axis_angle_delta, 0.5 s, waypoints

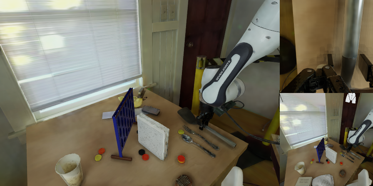R 418 -192 17, -1 1 -100, 46 89 0, 42. Camera 425 524 587, 41 -78 -47, -90 -44 -6

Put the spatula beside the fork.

position: -0.1 0.1 5.1; rotation: -0.58 -0.20 0.79 0.1; gripper: 4.2
